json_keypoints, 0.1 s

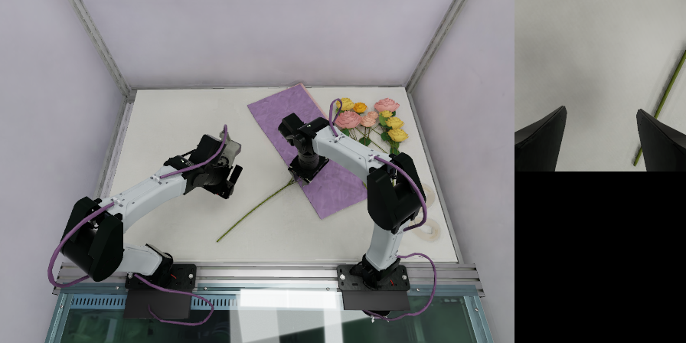R 281 -111 91, 15 -14 -98, 68 73 0, 25. L 256 135 97, 43 -29 -86, -51 -86 4, 65. Camera -172 7 950, 49 2 -87, 1 -100 -2
{"right": {"points": [262.9, -94.6, 208.5, 265.9, -127.9, 91.0, 296.7, -94.6, 91.2]}, "left": {"points": [205.0, 170.2, 200.1, 234.7, 98.7, 99.1, 277.6, 171.7, 95.6]}}

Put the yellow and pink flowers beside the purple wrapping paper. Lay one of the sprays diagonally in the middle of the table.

{"right": {"points": [268.3, -139.1, 203.3, 273.6, -171.5, 85.5, 300.9, -134.1, 85.6]}, "left": {"points": [199.6, 150.3, 206.5, 216.0, 87.3, 98.1, 261.5, 152.3, 96.3]}}
